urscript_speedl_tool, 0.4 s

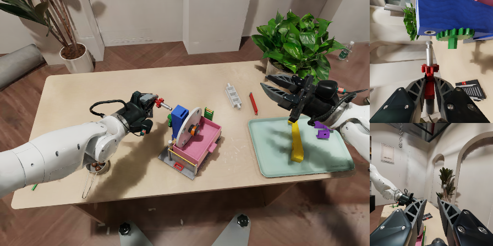R 218 473 420, -88 -10 46, 47 -8 88, 23. L -109 640 501, 52 31 80, -18 95 -25, 14. Camera 816, 0 85 53, 100 0 0

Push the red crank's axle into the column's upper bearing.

speedl(in_tool([0.000, 0.000, 0.000, 0.00, 0.00, 0.00]), a=5) # right
rq_move(181) # right
speedl(in_tool([0.014, 0.004, 0.000, -0.07, 0.03, -0.01]), a=5) # left
rq_move(255) # left
